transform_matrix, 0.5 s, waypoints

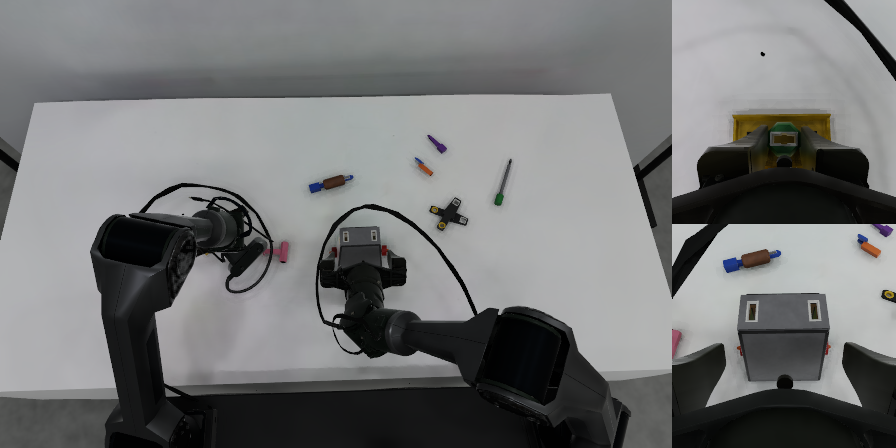R 299 6 98, 71 1 -70, 2 -100 0, 98. L 388 309 20, 36 35 -87, 69 -72 0, 27. Camera 20 38 954, 38 2 -93, -1 -100 -2
right matrix: 0.702 0.016 0.712 0.299 0.010 -1.000 0.014 0.006 0.712 -0.003 -0.702 0.098; gripper: 0.098
left matrix: 0.627 0.690 0.360 0.388 0.596 -0.724 0.348 0.309 0.501 -0.003 -0.865 0.020; gripper: 0.027

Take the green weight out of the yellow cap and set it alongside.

right matrix: 0.702 0.016 0.712 0.299 0.009 -1.000 0.014 0.006 0.712 -0.003 -0.702 0.098; gripper: 0.099
left matrix: 0.629 0.687 0.363 0.391 0.595 -0.726 0.345 0.308 0.500 -0.001 -0.866 0.020; gripper: 0.000
